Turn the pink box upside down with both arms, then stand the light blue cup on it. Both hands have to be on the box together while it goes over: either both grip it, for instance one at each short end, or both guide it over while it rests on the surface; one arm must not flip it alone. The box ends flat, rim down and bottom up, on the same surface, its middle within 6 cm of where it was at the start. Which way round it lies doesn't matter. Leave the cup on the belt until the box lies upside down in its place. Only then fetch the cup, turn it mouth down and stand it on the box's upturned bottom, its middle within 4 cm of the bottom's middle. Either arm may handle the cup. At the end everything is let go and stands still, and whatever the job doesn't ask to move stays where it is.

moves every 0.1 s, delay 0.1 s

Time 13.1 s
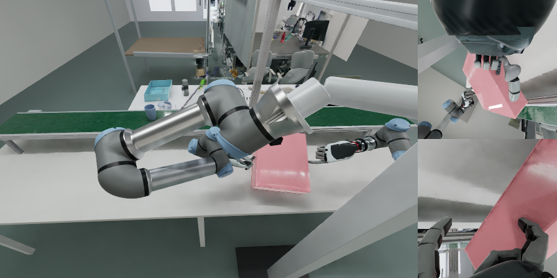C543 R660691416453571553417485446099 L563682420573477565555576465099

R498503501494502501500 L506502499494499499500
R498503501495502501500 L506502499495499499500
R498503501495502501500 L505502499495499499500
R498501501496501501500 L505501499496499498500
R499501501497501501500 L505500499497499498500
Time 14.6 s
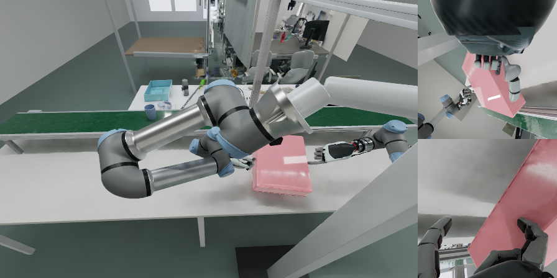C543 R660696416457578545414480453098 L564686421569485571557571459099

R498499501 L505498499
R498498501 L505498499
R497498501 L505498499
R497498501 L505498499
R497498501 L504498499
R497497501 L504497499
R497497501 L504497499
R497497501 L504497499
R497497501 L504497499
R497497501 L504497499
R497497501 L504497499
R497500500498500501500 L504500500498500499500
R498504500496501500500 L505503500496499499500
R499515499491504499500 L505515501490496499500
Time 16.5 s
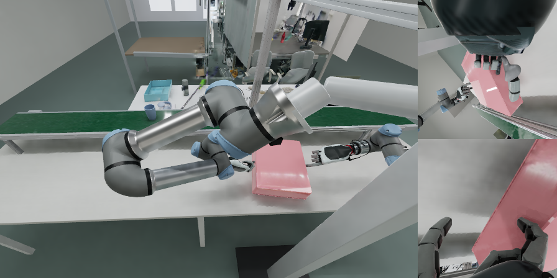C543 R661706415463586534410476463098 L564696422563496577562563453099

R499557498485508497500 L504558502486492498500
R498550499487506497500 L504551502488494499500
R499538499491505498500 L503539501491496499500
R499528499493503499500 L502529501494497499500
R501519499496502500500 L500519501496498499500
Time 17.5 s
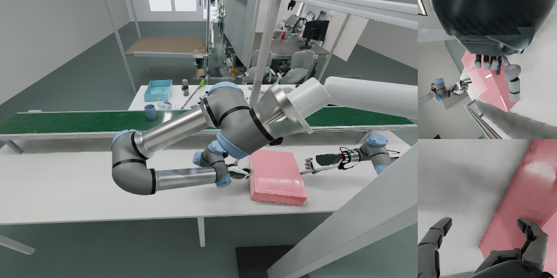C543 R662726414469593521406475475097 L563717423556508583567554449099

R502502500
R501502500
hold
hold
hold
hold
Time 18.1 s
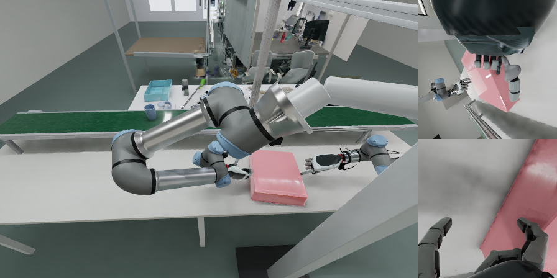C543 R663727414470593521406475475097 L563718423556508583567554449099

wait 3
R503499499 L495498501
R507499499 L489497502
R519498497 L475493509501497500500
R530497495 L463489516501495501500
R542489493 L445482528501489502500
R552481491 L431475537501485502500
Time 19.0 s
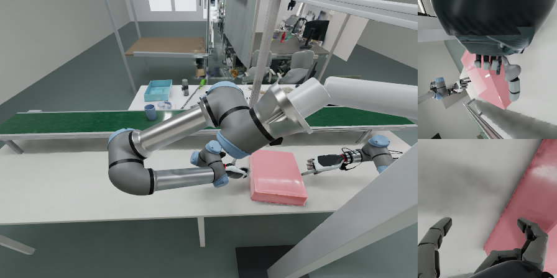C543 R666727414470593521406475476098 L558716424554508584568554451099

R553476491 L419468545501479502500
R551473492 L412462549501476501500
R541476493 L407458552501472499500
R531480495 L405456553500469498500
R520486497 L404454553499466495500
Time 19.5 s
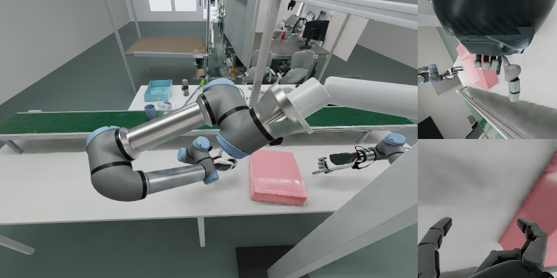C543 R681721412470593521406475476098 L534708437535508593576556467099

R512491498 L404453553499464493500
R506495499 L404452554498462488500
R503497500 L404452554498461485500
R502498500 L404454555498460480500
L403456555498459477500
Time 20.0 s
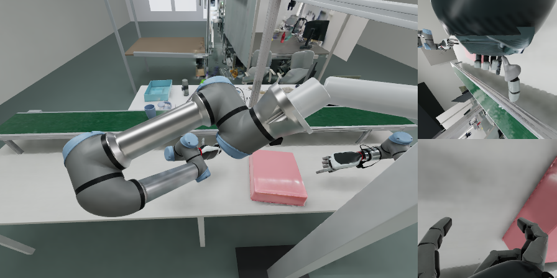C543 R685718411470593521406475476098 L501693454495509599588547501099

L402459555500459474500
L401462556501460472500
L400467556504462472500
L399472557506465473500
L397479556509468478500
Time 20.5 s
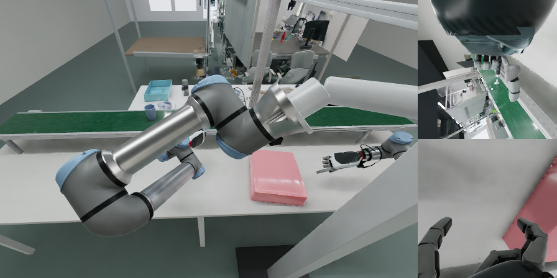C543 R685718411470593521406475475098 L474683468460513591590525536099

L396486556511470482500
L395493555512473488500
L394499554513474493500
L395505552513476498500
L397508550513477502500
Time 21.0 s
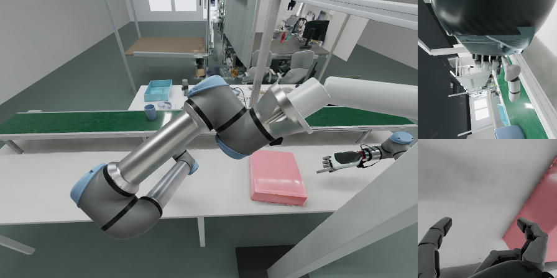C543 R685718411470593521406475475098 L442679483436512576577505563099

L408510544511481504500
L418509539509484506500
L438508531506488505500
L454506525504492504500
L471503517503495502500
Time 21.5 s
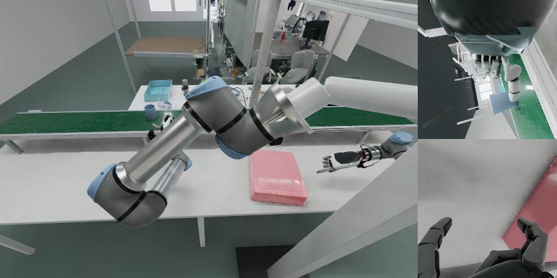C543 R685718411470593521406475475098 L414683495422501563563501578099

L483502511502498501500
L492500506
L496499503
L499499502
hold
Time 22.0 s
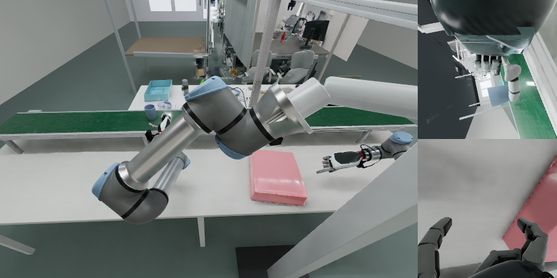C543 R685718411470593521406475475098 L409683497421500561561500579099

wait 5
L498501505
L497502511
L491505526
L486508539
L477509550
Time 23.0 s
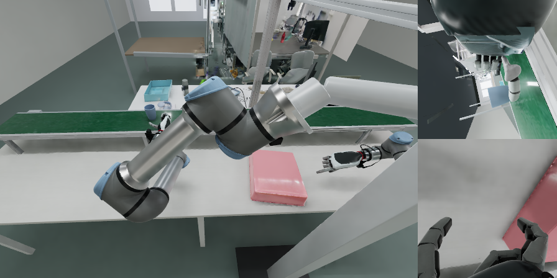C543 R685718411470593521406475475098 L409683500421499561561500579099

L470509556
L466507552
L465505545
L470503534499500500487
L475502525499500500487
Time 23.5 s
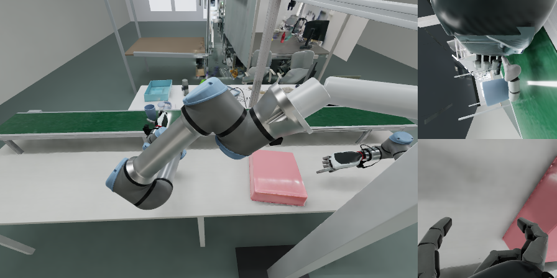C543 R685718411470593521406475475098 L400686515421499561561500579098

L482501516500500500493
L488501510
L493501506500499499461
L496501503500499499462
L498500501500500499484
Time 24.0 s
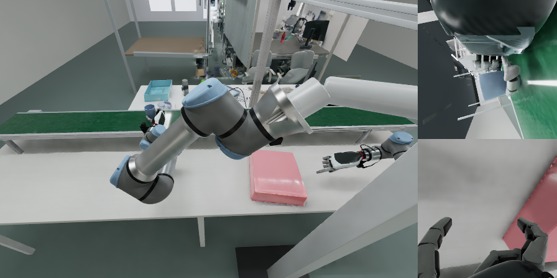C543 R685718411470593521406475475098 L394686520421499561561500579068

L498500500500500500484
L498500500500500500484
hold
hold
hold
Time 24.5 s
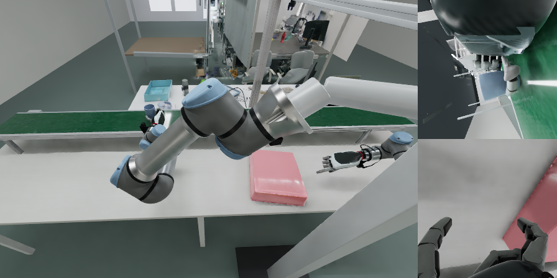C543 R685718411470593521406475475098 L394686520421500561561500579069

hold
L501495500
L501489500
L513479494499503504490
L525470488499505507490
L547466476498510514490
L565464465498514520490
L581465456499519525490
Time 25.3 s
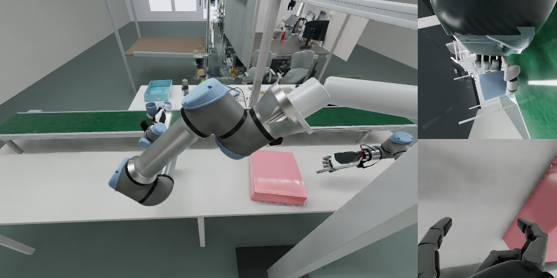C543 R685718411470593521406475475098 L399680518424496564564504577069

L592466450499521529490
L600468447501524532490
L604470445502525534490
L606473444504526535490
L607476443506527537490
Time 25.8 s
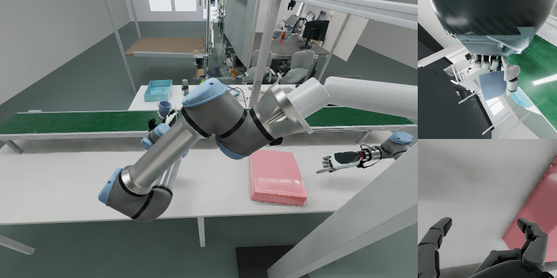C543 R685718411470593521406475475098 L426670505443477579575527561069

L608482442508529538490
L608486442511530540490
L609492441514532541490
L609496441517534541490
L609502441520535541490
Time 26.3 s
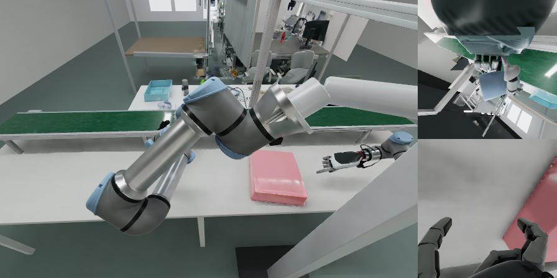C543 R685718411470593521406475475098 L459665489483456588573554541069

L609506440523537540490
L608510439527538538490
L607513438529539536490
L606517437532539533490
L605519436535540531490
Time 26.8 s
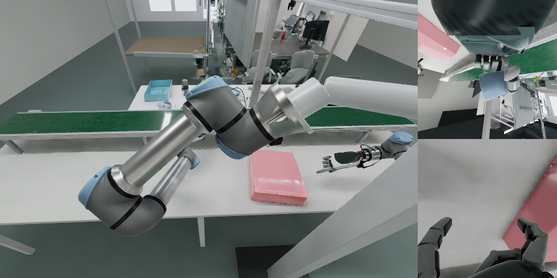C543 R685718411470593521406475475098 L492667474537441572559575531069

L604521435538539528490
L604521435540540525490
L604522436543539521490
L603523436545538518490
L603525437547537514490
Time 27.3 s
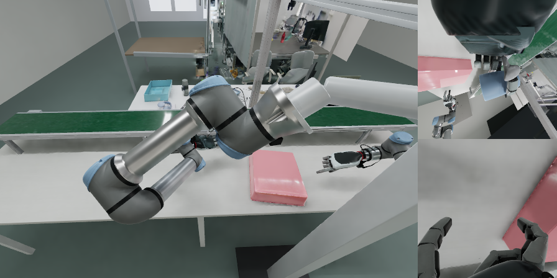C543 R685718411470593521406475475098 L524673456576440525549578538069

L603525438549536511490
L603526439550534508490
L603526440551532505490
L604527441551529502490
L604528442552527499490
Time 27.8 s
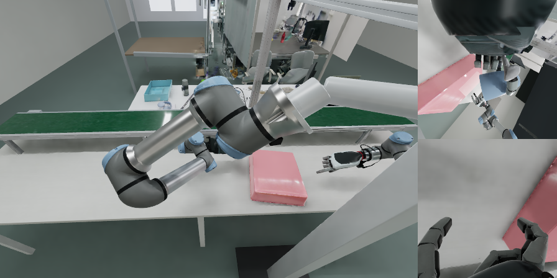C543 R685718411470593521406475475098 L555680439582454467557562554069

L605528444552524497490
L606528446552522495490
L605528448550519493490
L603528451548516492490
L592530457541512491490
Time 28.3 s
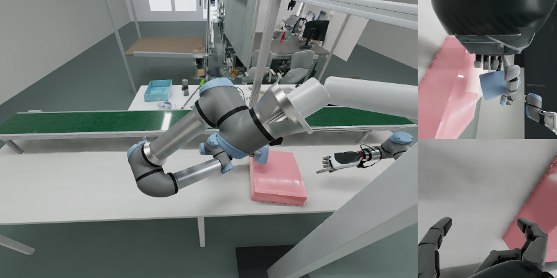C543 R685718411470593521406475475098 L587689424568482429572529563069

L581532463536509492490
L559533473525506494490
L540532481517504495490
L524527489510502497490
L513521494505501498490
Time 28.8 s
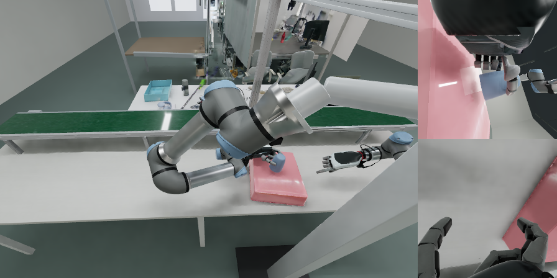C543 R685718411470593521406475475098 L609698415561505421579503561069

L506514497
L503509498
L502505499
L501503499
hold
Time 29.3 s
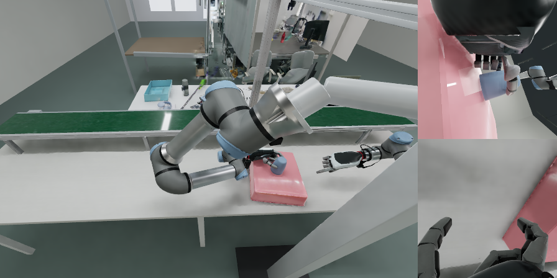C543 R685718411470593521406475475098 L612702414560507420580500560069

hold
hold
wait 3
L500500501500500500527
L500500501500500500527
L498499504500500500521
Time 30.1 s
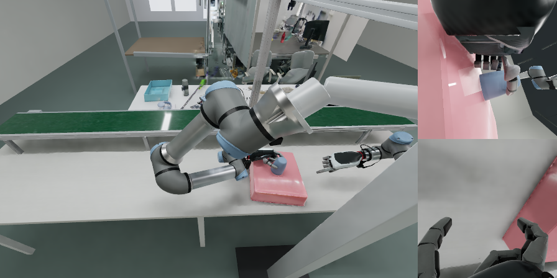C543 R685718411470593521406475475098 L612703414560506420580500560072

L496498506500500500507
L490495514500500500505
L485493520500500500505
L478487531500500500505
L472482539500500500505
